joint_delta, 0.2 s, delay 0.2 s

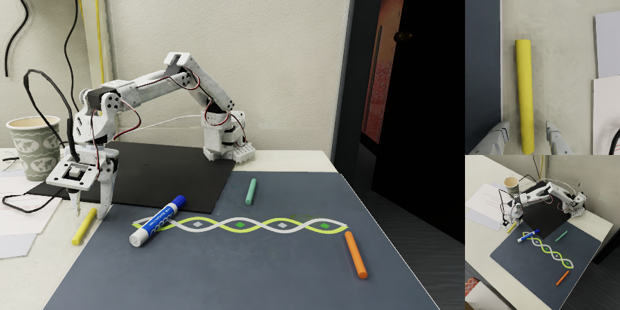R joints 28 47 -39 65 137, 273 -137 17, 26 -11 -96, 26 -95 18, 22. Camera 654 133 264, -92 -17 -35, -19 98 1

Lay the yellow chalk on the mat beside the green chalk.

R501527477510502479
